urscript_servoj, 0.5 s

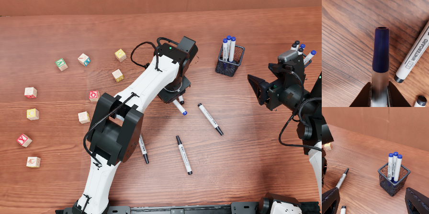R joints -12 64 46 -14 -38 -17, 348 -224 256, 79 45 -41, 47 -88 -5, 65. L joints -32 132 110 -69 0 -68, 374 11 64, -1 0 -100, 58 -81 -1, 14. Camera 29 32 896, 35 2 -94, -3 -100 -3
servoj([-0.2086, 1.1231, 0.8110, -0.2397, -0.6635, -0.3046]) # right
rq_move(90) # right
servoj([-0.5644, 2.3082, 1.9211, -1.1980, 0.0048, -1.1901]) # left
rq_move(220) # left

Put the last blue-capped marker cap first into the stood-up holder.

servoj([0.0602, 1.2380, 0.6301, 0.3645, -0.7248, 0.1098]) # right
rq_move(89) # right
servoj([-0.3290, 2.2316, 2.0791, -1.4300, 0.5646, -1.3520]) # left
rq_move(229) # left
